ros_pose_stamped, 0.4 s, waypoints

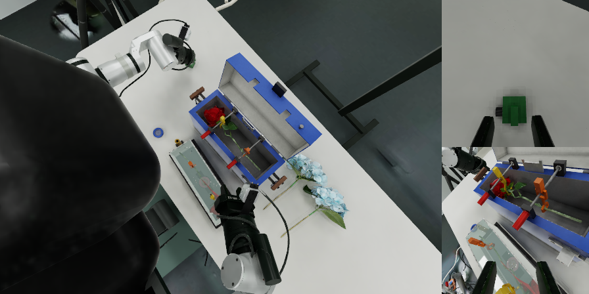R 231 -139 239, 33 71 -62, 65 -65 -39, 43. L 422 459 80, 48 31 -82, 54 -84 0, 40. Camera 202 -124 894, 12 18 -98, 82 -58 0
right_pose: {position: {x: 0.2311, y: -0.1386, z: 0.2391}, orientation: {x: -0.858, y: -0.269, z: -0.296, w: 0.322}}
right_gripper: {position: 0.0428}
left_pose: {position: {x: 0.4216, y: 0.4585, z: 0.0803}, orientation: {x: -0.916, y: -0.267, z: -0.289, w: 0.083}}
left_gripper: {position: 0.0397}

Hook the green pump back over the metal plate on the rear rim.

right_pose: {position: {x: 0.2561, y: -0.1858, z: 0.1433}, orientation: {x: -0.853, y: -0.349, z: -0.355, w: 0.157}}
right_gripper: {position: 0.0438}
left_pose: {position: {x: 0.4217, y: 0.4586, z: 0.0805}, orientation: {x: -0.915, y: -0.268, z: -0.288, w: 0.083}}
left_gripper: {position: 0.0400}
